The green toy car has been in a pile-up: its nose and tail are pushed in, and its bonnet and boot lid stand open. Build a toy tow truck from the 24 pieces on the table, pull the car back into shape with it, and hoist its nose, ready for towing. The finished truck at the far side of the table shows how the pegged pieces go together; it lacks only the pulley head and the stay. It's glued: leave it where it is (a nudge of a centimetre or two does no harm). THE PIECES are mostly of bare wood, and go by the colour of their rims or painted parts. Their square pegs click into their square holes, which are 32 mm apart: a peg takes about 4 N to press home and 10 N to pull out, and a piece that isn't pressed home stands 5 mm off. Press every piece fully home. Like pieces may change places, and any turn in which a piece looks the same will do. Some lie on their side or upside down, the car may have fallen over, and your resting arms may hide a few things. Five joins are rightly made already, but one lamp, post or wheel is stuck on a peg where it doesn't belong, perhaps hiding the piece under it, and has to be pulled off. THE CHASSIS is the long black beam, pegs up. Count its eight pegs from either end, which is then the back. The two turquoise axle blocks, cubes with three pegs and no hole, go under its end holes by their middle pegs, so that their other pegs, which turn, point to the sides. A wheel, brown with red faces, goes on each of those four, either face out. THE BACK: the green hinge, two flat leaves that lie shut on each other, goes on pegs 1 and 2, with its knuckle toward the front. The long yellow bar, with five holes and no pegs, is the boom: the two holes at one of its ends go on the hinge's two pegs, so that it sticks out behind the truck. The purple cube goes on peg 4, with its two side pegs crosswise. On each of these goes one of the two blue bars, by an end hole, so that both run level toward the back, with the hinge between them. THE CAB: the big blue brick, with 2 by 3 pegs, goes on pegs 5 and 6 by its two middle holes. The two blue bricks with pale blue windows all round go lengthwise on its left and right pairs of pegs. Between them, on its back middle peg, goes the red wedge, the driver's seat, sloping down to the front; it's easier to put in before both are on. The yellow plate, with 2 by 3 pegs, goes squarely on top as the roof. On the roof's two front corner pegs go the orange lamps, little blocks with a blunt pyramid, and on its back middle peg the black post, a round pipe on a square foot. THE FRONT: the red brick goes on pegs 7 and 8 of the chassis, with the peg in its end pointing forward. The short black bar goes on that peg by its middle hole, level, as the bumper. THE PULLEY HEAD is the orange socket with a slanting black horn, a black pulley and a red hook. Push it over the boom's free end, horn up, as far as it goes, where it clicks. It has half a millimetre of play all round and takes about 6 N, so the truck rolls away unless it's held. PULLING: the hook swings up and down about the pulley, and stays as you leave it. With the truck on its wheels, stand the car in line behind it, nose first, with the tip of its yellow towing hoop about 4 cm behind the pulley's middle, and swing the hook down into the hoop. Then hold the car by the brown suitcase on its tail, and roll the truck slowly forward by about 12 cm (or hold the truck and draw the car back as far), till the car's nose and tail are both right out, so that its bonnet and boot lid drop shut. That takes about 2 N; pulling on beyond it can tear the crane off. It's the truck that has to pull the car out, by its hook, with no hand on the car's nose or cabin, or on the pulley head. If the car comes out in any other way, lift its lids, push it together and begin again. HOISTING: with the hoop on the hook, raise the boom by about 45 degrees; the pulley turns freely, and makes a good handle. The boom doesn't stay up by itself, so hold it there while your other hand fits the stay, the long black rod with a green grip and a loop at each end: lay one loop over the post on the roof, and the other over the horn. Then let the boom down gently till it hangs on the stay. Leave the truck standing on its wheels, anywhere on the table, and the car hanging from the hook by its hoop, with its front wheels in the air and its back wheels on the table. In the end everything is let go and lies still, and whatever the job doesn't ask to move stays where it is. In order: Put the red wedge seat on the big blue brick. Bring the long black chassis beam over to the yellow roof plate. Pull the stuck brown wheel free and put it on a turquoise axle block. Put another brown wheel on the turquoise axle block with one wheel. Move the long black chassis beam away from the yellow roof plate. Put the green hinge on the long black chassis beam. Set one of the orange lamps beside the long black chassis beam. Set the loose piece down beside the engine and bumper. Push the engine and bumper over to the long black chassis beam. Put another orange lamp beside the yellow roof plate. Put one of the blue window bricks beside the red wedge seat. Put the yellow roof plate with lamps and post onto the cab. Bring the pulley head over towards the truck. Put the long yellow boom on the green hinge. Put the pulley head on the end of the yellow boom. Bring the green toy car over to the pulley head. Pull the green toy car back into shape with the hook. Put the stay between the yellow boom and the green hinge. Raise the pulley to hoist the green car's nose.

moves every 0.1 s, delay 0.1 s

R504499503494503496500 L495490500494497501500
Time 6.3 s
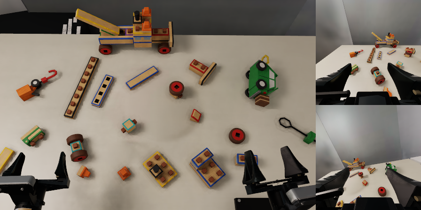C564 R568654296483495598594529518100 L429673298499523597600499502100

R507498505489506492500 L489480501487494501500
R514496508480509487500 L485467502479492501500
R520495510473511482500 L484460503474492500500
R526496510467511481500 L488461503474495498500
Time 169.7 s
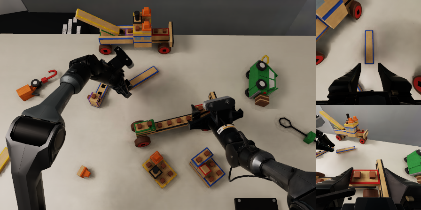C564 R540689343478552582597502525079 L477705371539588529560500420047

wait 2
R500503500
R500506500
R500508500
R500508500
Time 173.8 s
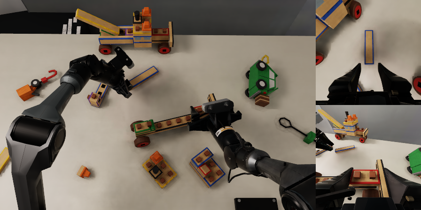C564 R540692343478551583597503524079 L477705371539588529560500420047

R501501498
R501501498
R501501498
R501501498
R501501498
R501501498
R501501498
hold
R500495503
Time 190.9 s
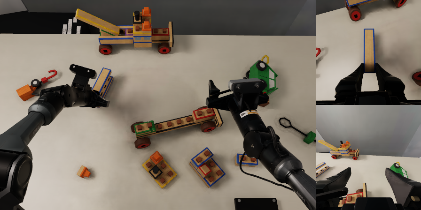C564 R552663349487537592599507512092 L451701356517587546594499467031

hold
hold
hold
L500500500500500500515
L500499501501500500515
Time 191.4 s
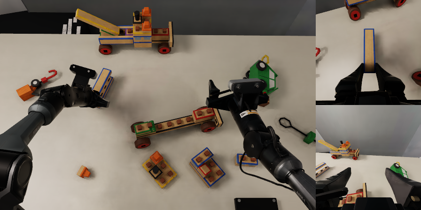C564 R552663349487537592599507512092 L451701356518587546594498467033

L498486496501500500510
L496473491
L504467513500500501500
L511468538
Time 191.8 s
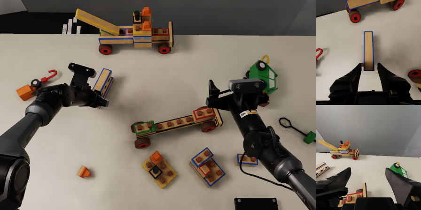C564 R552663349487537592599507512092 L451696356518587546594498466044

L515481552499500502500
L517498550497500503500
L513518533496500503500
L508529519497499502500
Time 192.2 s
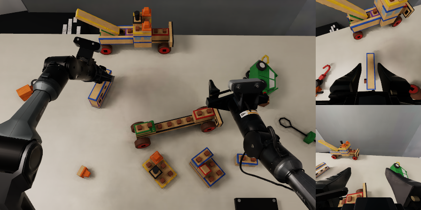C564 R552663349487537592599507512092 L456689373518586547594499466044

L503524507
L501512503
L500502503
L500499502
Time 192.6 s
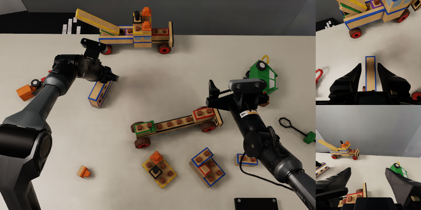C564 R552663349487537592599507512092 L457696375516588544594499466044

L500499502
L500499502
hold
hold
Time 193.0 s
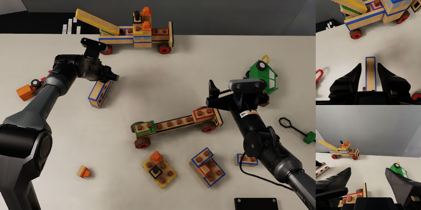C564 R552663349487537592599507512092 L457696376516588545594500467044

hold
hold
hold
L501501498
L502502498
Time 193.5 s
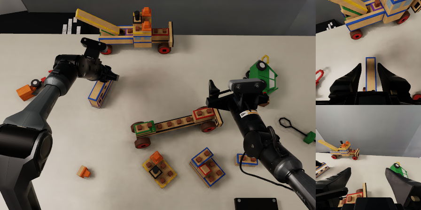C564 R552663349487537592599507512092 L457696376516588545594500467044

L503503498
L503502499500501500500
L503507503
L503512507
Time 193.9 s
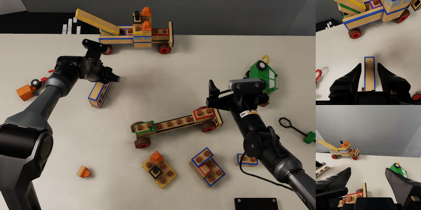C564 R552663349487537592599507512092 L458697376516588545594500467044

L503517510
L504518511
L504513510
L503508508
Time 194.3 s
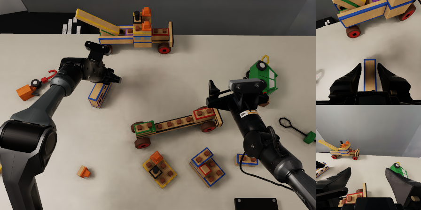C564 R552663349487537592599507512092 L459702378515588544594500467044

L502503505
L502501504
L502500503501501500474
L502500503501501500474
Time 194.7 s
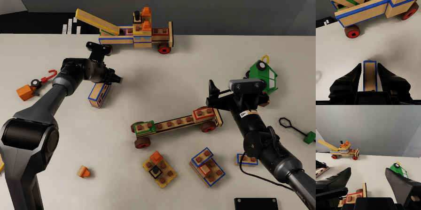C564 R552663349487537592599507512092 L459704379515588545594500467038

L501500503501501500486
L501500503501501500488
L501500503501501500488
L501500502500500500488
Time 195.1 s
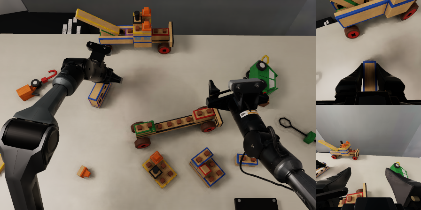C564 R552663349487537592599507512092 L459704379516588545594501466031

hold
hold
hold
hold
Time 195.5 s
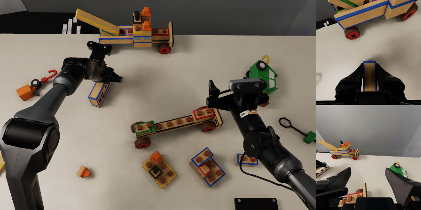C564 R552663349487537592599507512092 L459704379516588545594501466031

R491498499500495495486
R482495497500490490486 L500500500
R469492494501482481492
R459491491502475475500
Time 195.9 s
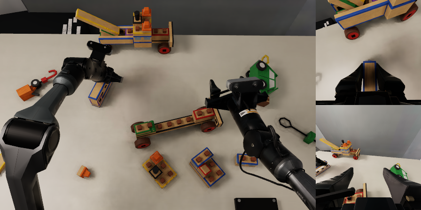C564 R550662348484538591599501516079 L459704380516588545594501466031

R455491487503471470500 L502487497499499498490
R455491483504469466500 L505474495498497496490
R459491481505468463500 L517471487494488487490
R463492480506469462500 L529469481490480478490
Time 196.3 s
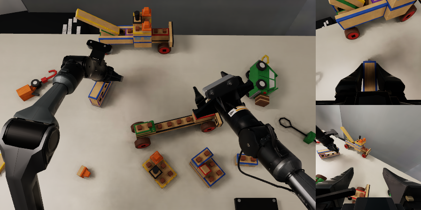C564 R536658345469542585585472545079 L460701379516588544595498468031

R469494479507470462500 L539474474486474472490
R474496478508471462500 L544478470482471469490
R480498479510472461500 L545480468479470469490
R484500480511473461500 L545483466477470469490
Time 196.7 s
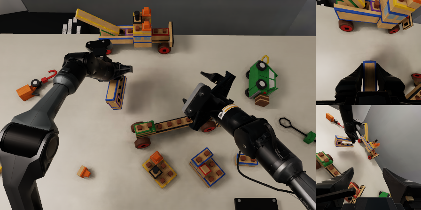C564 R526655338460550577547440564079 L472694373530587538595468498031

R489502482511474461500 L544485464475470470490
R492502483512475461500 L544485463473471471490
R496503486513476460500 L543485462471472472490
R499503488514477460500 L542485462470473473490
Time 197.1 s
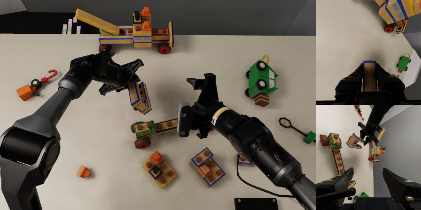C564 R523656332461558571498422562079 L487690363546584529574446539031

R502504491514478460500 L541486462469473474490
R504503493515479460500 L540487463468473474490
R505503495516479460500 L538488464466474476490
R505502497517479460500 L537488465465474477490
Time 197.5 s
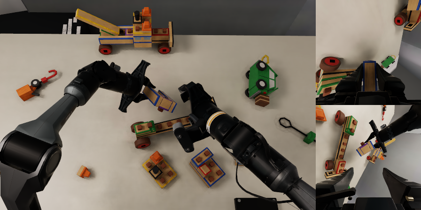C564 R523657329468562572450425543079 L500687352562576519540449576031

R505500499517479460500 L533488467466476479490
R505499500517480460500 L531487468467477480490
R504498502517481461500 L526488473470480483490
R503498503517483463500 L521488478474482485490
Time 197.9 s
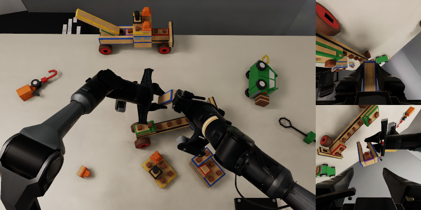C564 R524655329476559577416447514079 L511686342573567512507476597031

R502499504516485467500 L516489483479486488490
R501501506514487470500 L512490487483488490490
R499509512508492479500 L507491492489493494490
R497516518504496486500 L503492496495496496490
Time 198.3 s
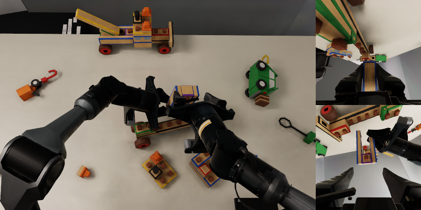C564 R524652331479551584403475491079 L516684337579561509490498599031

R498516514501498492500 L501493497498498497490
R498510509501499496500 L501493497
R499505504 L500494497
R499504502 L500494497
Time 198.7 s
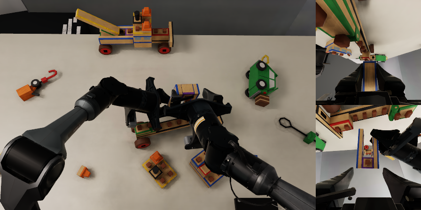C564 R524655335481550584402484488079 L517684337580560509487501599031

R500505501 L500495498
R500505501 L500497499
R500505501
R500504500
